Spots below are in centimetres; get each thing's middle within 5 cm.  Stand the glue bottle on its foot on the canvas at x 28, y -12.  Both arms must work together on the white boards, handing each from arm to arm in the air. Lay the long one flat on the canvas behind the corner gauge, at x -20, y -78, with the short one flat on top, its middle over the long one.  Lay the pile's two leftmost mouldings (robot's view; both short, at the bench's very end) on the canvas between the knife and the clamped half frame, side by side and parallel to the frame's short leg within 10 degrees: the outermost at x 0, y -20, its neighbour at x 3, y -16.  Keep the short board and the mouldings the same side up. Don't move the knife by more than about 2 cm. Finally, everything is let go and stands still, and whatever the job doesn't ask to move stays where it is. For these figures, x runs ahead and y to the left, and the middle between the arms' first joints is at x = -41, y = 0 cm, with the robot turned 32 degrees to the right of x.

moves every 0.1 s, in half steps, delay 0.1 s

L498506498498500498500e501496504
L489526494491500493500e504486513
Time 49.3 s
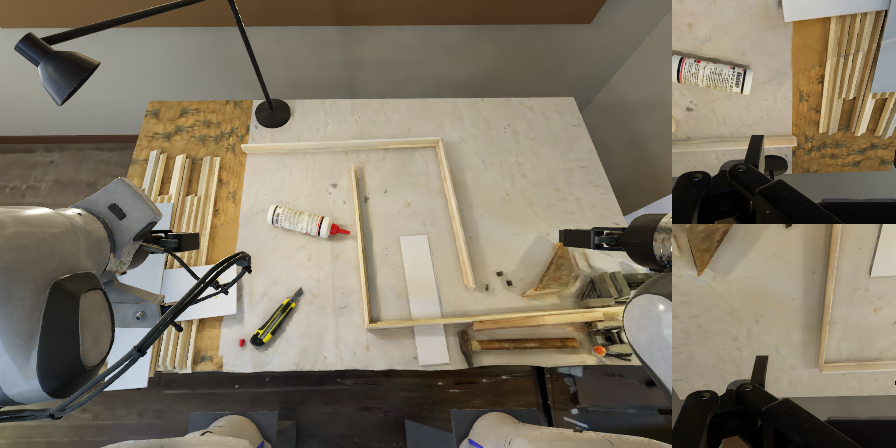C563 R605638315499589545400499500089e589590167 L427638313500589545400499502089e441590165

L478554487480498485500e508470529
L465586475470496473500e513450550
L457614461459496460500e515434575
L453632447455494447500e514420597
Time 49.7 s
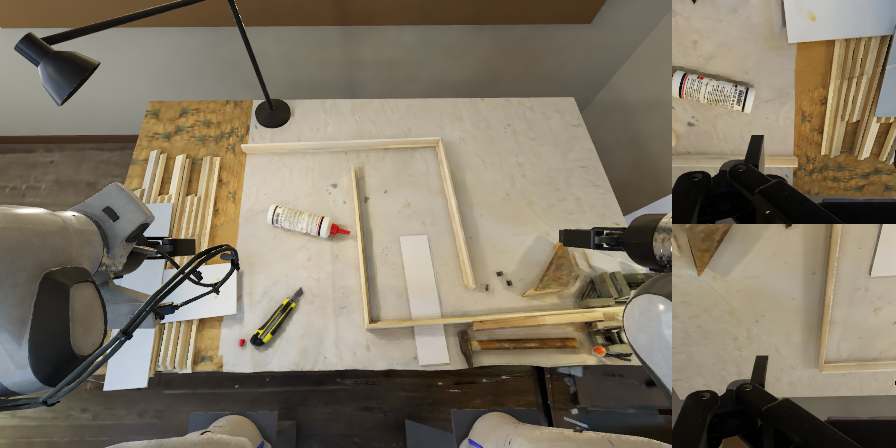C563 R605638315499589545400499500089e589590167 L424646310506593537400507500089e441587169

L455642435453490436500e509412621
L459642423456486425500e497408641
L464634418464480416500e483412659
L466620416473472409500e464420673
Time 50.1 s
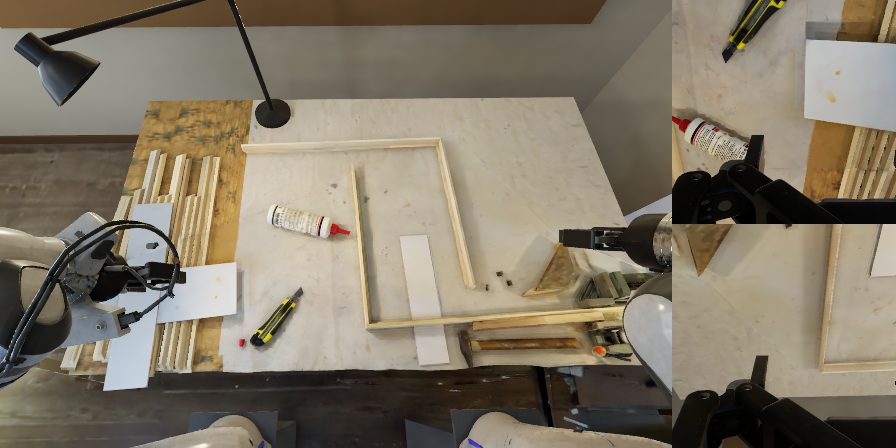C563 R605638315499589545400499500089e589590167 L418668299535592518408538489089e443576183

L464602418485462407500e445432680
L456584425499450409500e425448683
L441570431510440417500e407466680
L425562434521428426500e388484673
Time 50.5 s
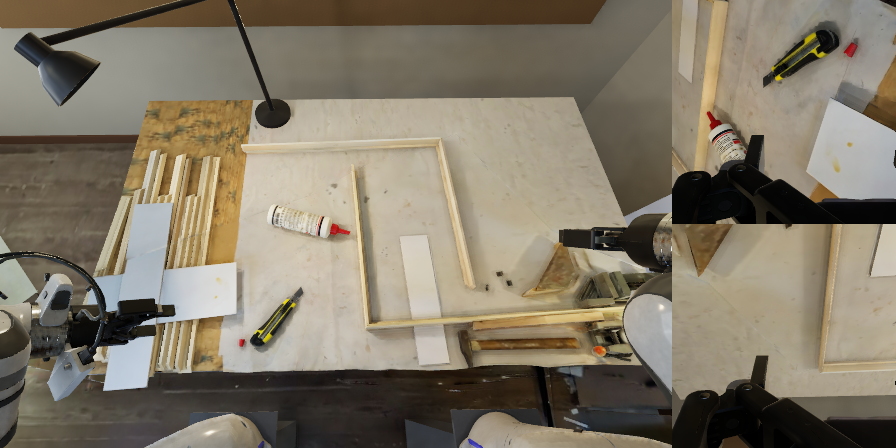C563 R605638315499589545400499500089e589590167 L414684285570568524440573469089e437567204

L409558432527420441500e373504661
L392558425528414458500e364522644
L383558414528412472500e357538622
L377558401524412487500e358550602
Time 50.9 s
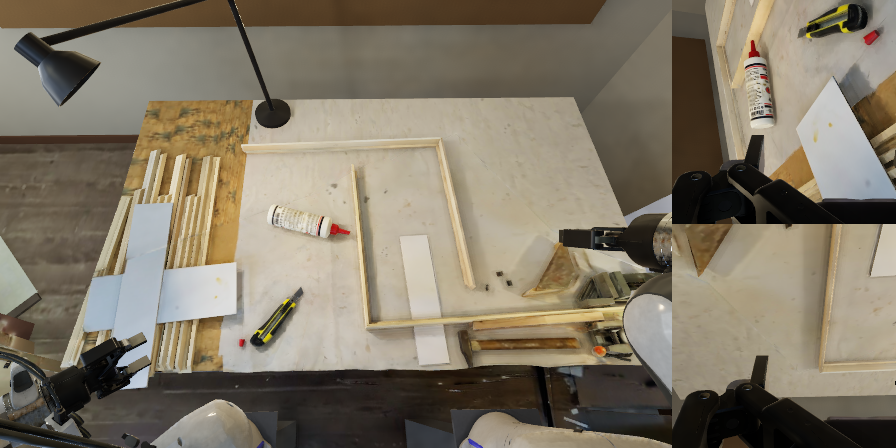C563 R605638315499589545400499500089e589590167 L402693274567540562480591463089e422566223

L379560389516416500500e364558587
L390556381511424510500e375562568
L406550383504434515500e389562552
L423540394500446516500e405558539
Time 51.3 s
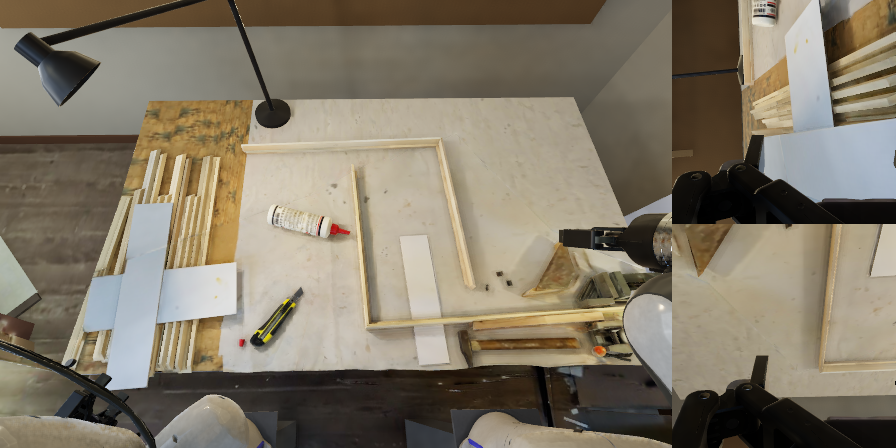C563 R605638315499589545400499500089e589590167 L385701258533533588496594466089e405572233

L442530413498460516500e425550527
L458518441498474512500e446538520
L474508470501486508500e466524513
L481500489503494505500
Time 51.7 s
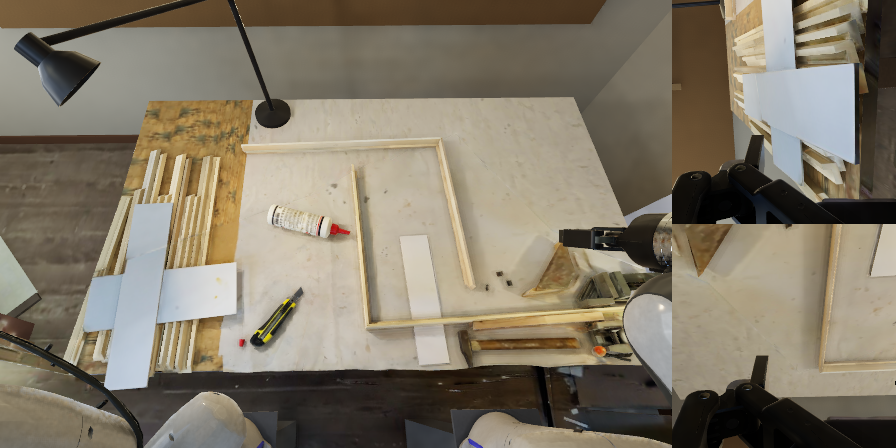C563 R605638315499589545400499500089e589590167 L378706245511537592498593463089e395579237

L486496498
L488492500
L488492502
L488492502
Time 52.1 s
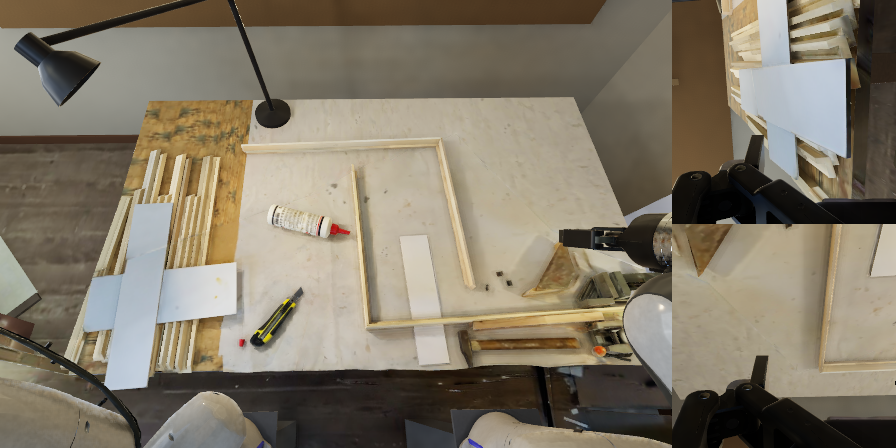C563 R605638315499589545400499500089e589590167 L378707244510537592498593463089e393580238

L490494503
L494496501
hold
hold
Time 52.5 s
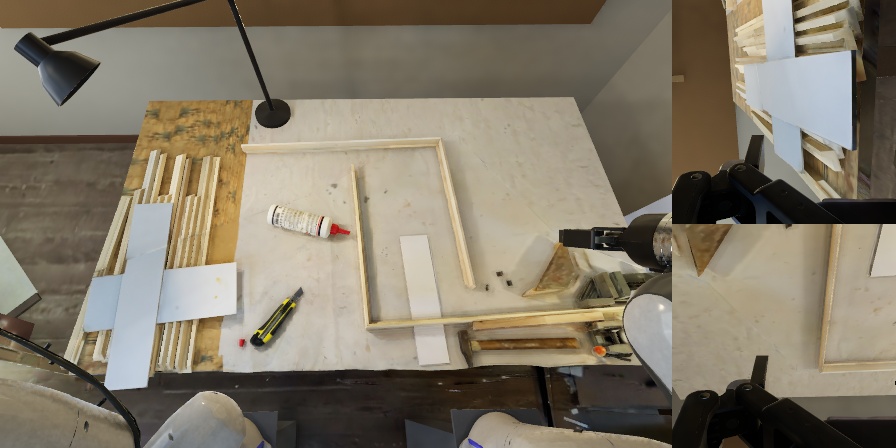C563 R605638315499589545400499500089e589590167 L376706244508536593497593464089e393580238

hold
hold
hold
hold
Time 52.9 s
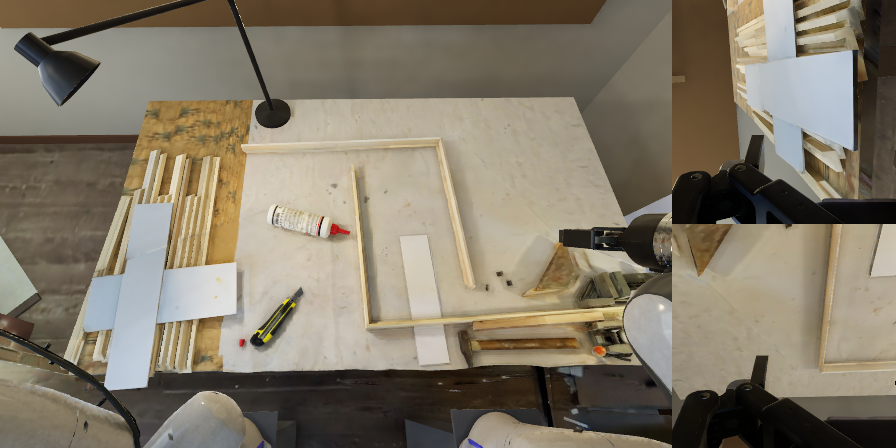C563 R605638315499589545400499500089e589590167 L376706244509535593497594465089e393581238

hold
L502506502502500500500
L501510504504498501500
L504524513512496500488
L508534517518496499488
L512550526527494498474
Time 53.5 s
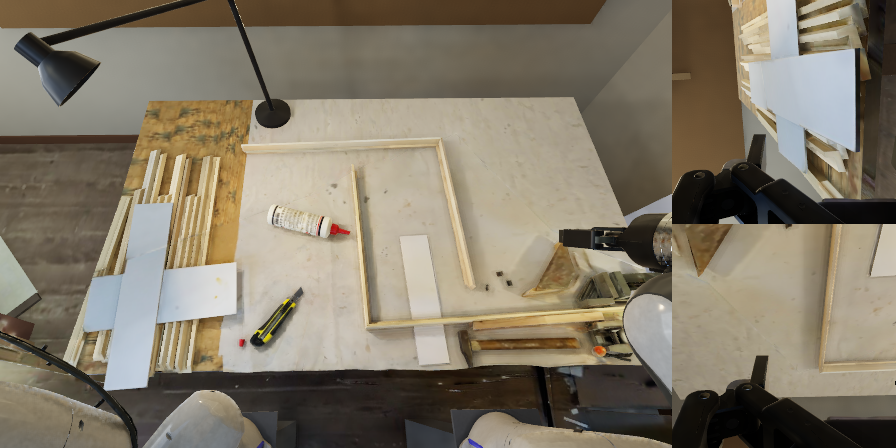C563 R605638315499589545400499500089e589590167 L376707246507532595497595468082e389583237

L513562532533492497484
L514566541537492495473
L516564545537492495483
L513556546531494496490
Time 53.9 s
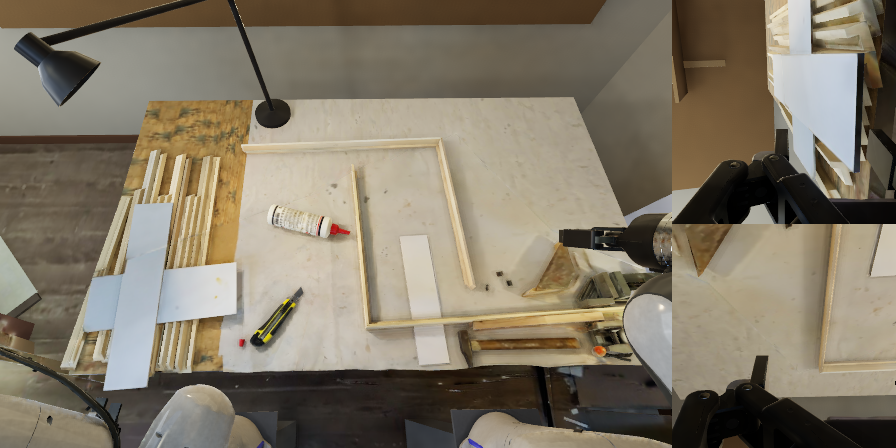C563 R605638315499589545400499500089e589590167 L377714252502515599498599485054e376596235

L509546550527494496500
L505532547516498498500
L503522545510500499500
L503512535
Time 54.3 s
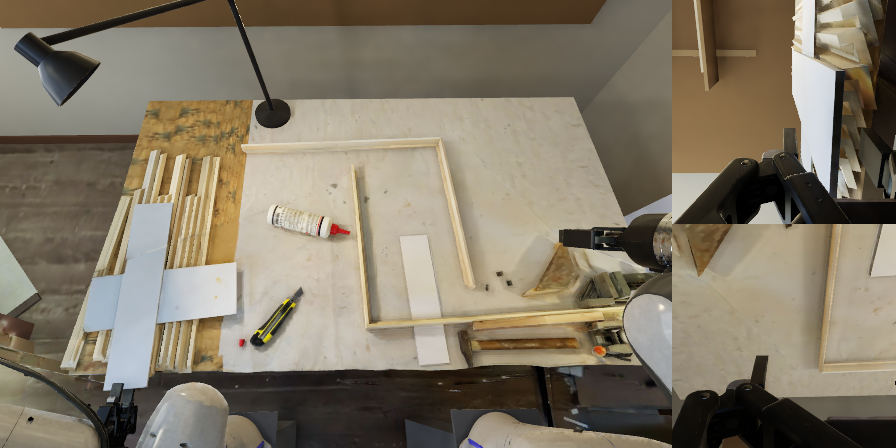C563 R605638315499589545400499500089e589590167 L379721261499500600500600500048e367611234

R498500500 L502504527
R482502510497496506500 L502500516
R469504518497494510500 L504500513
R436510535493486519500 L505500509498502500460
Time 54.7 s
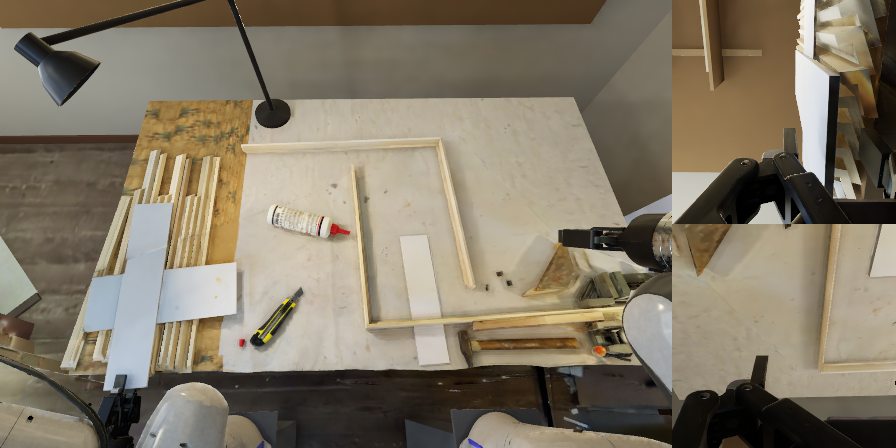C563 R604639315498590544400498500089e590590168 L378722264498499600500600501048e366613235

R412510550490482527500 L505500507498502498460
R381512569487476536500 L505498505496502497460
R360512585483472544500 L506498503496502497464
R347516595485470548500 L507482507496502497474
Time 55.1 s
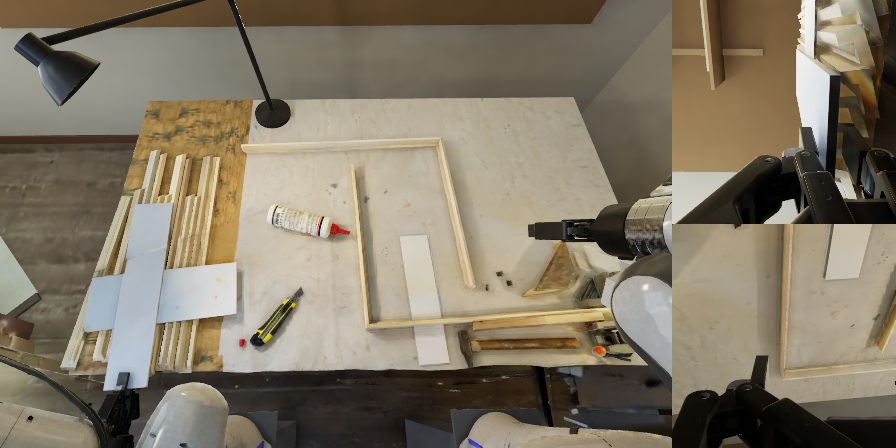C563 R590642320482590540402484492089e597584174 L378722264498498600500600502021e366613235

R343520602485470548500 L507466509496504497484
R343522604487472549500 L511432524496510497493
R343524602489476549500 L515398539498516498493
R343524602491480549500 L525362566498526498493
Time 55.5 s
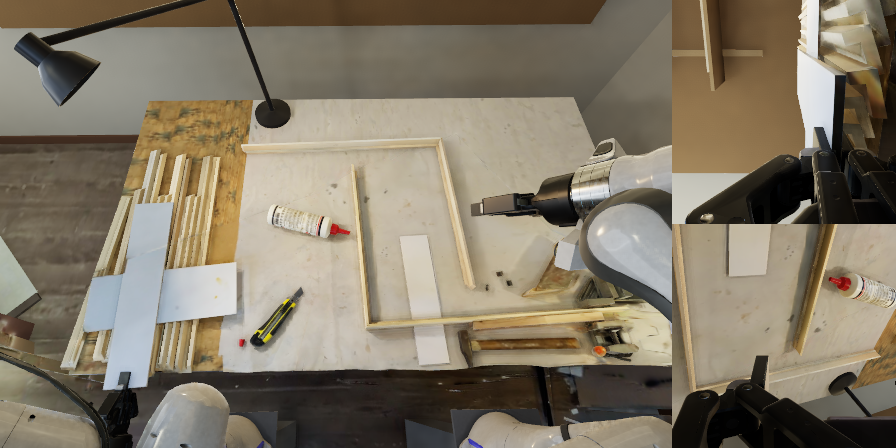C563 R564645331453583529412458480089e608573195 L378720265499499600500600501007e368610237

R343524602493482549500 L538338586500536498493
R343526602495486550500 L556334611500542498493
R343528602497490550500 L572340628500546498493
R343532606499496550489 L591358639500544498493
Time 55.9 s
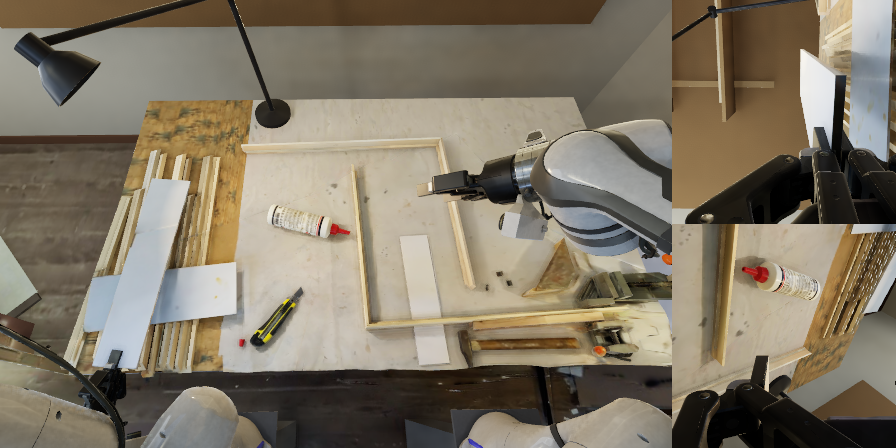C563 R539649342429567520430433476089e607567219 L380702277514498599500600502007e382593243

R343536606499500550489 L605376641500542498493
R343542606498504552484 L615396640498536500493
R344546610498510554493 L618412643498532500493
R350556615496518554487 L622426643500526498493
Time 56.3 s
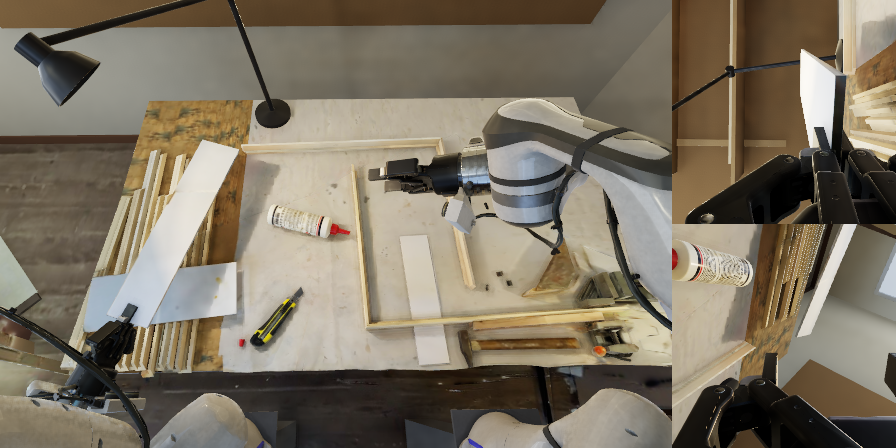C563 R514654353412544519453414480074e592566241 L393688298536497593500600503007e402577244

R353566618494524554493 L627434642500526498493
R360580615492530551487 L628448632498522498493
R367590610489534549493 L625458624498522498493
R389588597488534543491 L606466601498516498493
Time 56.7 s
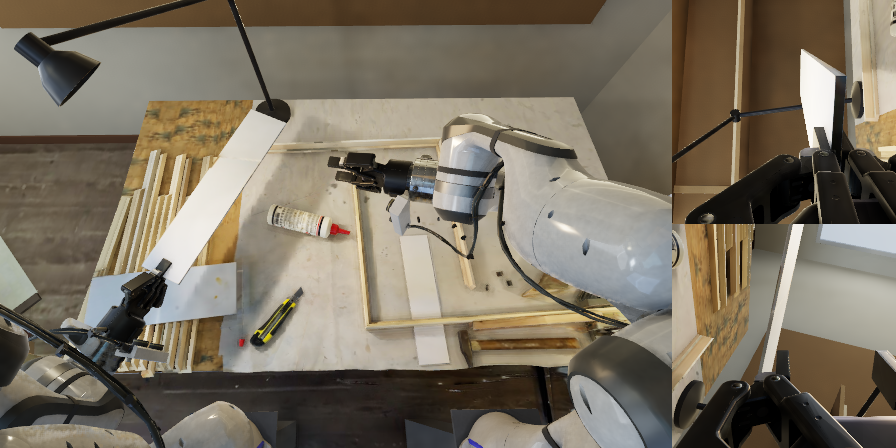C563 R493663367407518531478403490060e570573258 L410680320548496588501600504007e414571245

R408580588488532539500 L589472580498514498493
R441556572492526529500 L559478551498508498493
R463536559495520521500 L535480534496506497493
R483512544498512512500 L517482519
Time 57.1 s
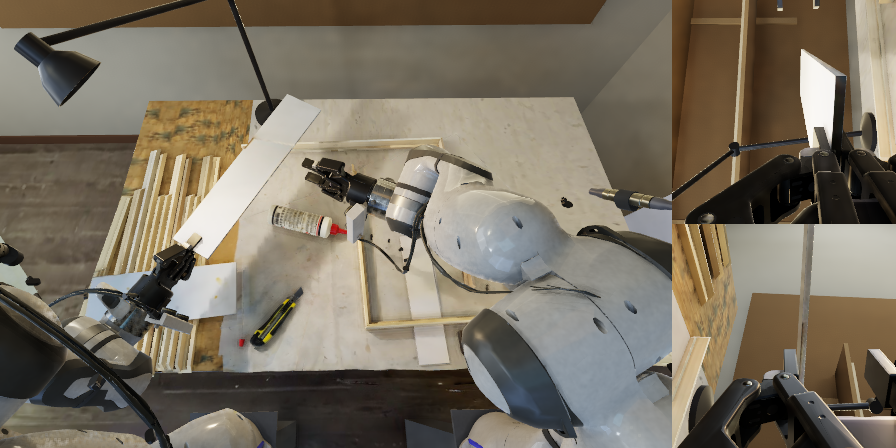C563 R479677376411504545495400500054e555585268 L423678332554496584501600504007e420570248

R495494532501508508500 L506482511
R500486524503504507500 L505482507
R501484518501504504500 L505482505
R500488514 L505482505
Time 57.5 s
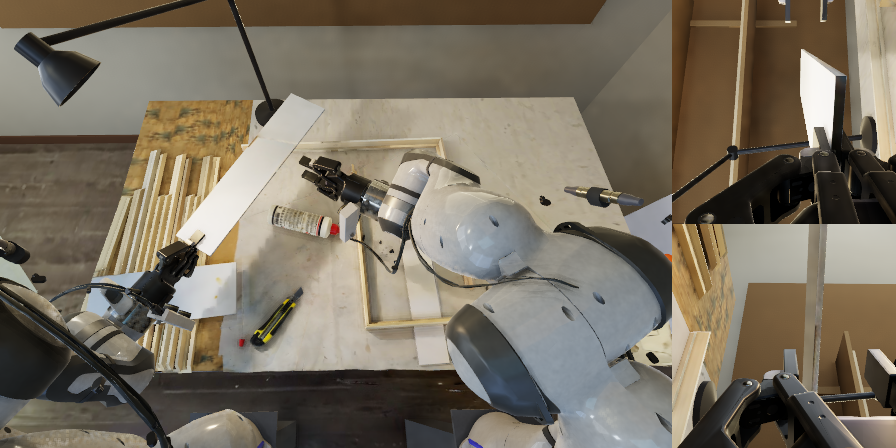C563 R477678379412502548498400501054e552588270 L424678334555496583502600504007e420570248

R500490512 L505482505
R501492508 L505484505
R501496506 L506488501
L504494499
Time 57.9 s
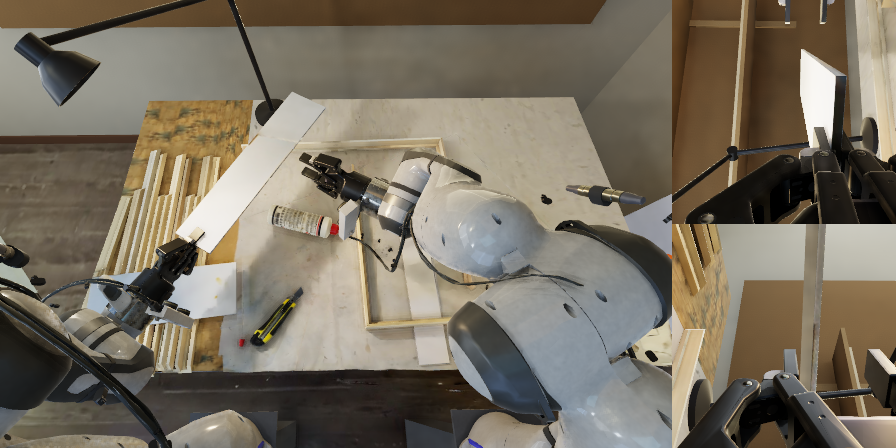C563 R477677381413501549499400501054e553588271 L425677335555497583502600503007e422569247

L503500494
L501502496
L499504496
L496502497
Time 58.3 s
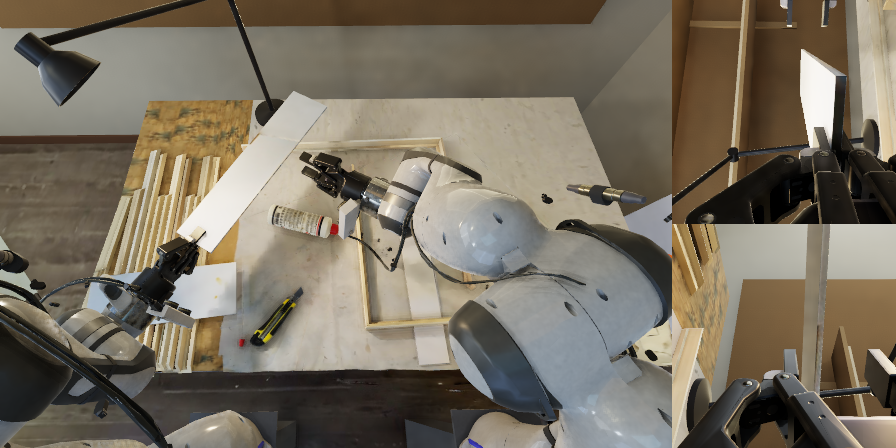C563 R477677381413501549500400501054e553588271 L425676334555497583502600502007e423569245

L496502499
hold
hold
hold
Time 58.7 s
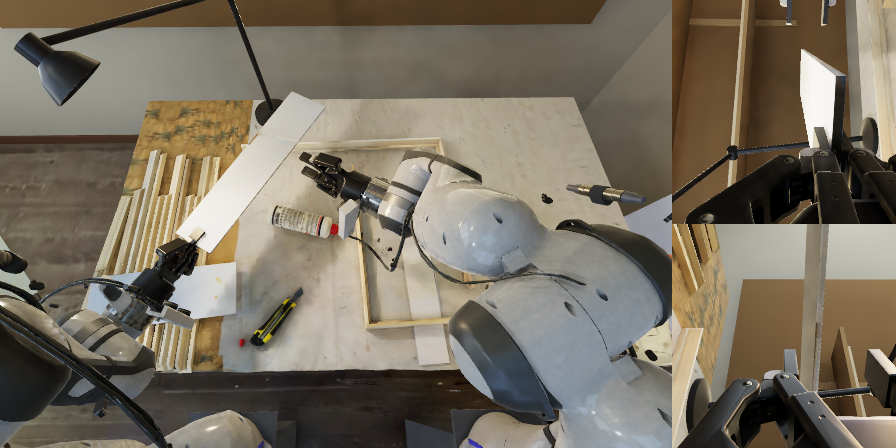C563 R477677381413501549500400501054e553588271 L425676334555497584503600502007e422569245

hold
R493502503
R487502504
R474502512
R463502519
R450506527
R438508533500500502500
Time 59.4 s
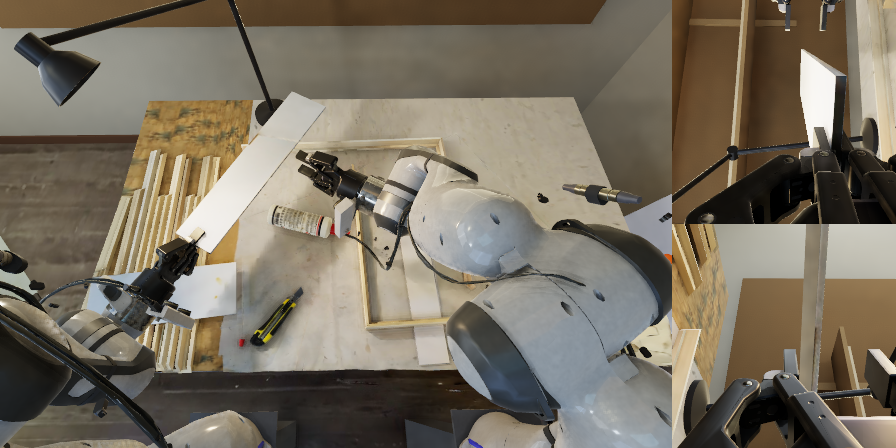C563 R474676382413501549499400500054e552589271 L425676334555497584503600502007e422569245

R438510535
R440512536
R451512531
R462510527e489526521
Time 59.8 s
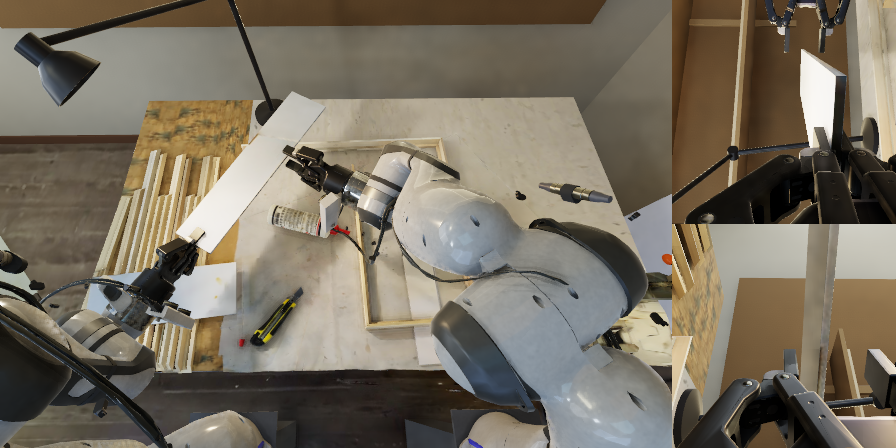C563 R466676386413500550500400499054e549592273 L425676334555497584502600502007e422569245

R473508520e497518518
R482506515
R492504513496500501460
R497506510496500499460
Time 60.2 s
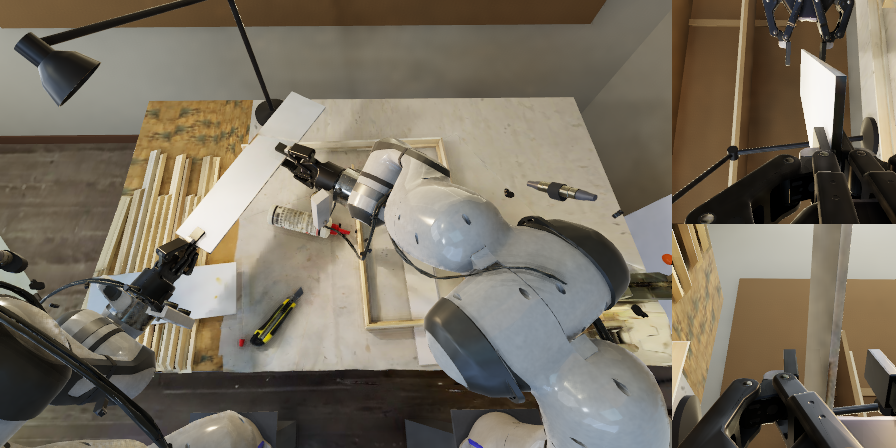C563 R462677388413500550500400500053e548595275 L425676334555497584502600502007e422569245

R497506506496500499460
R495504503498498500460
R495504503498498502467
R498504502498498502477
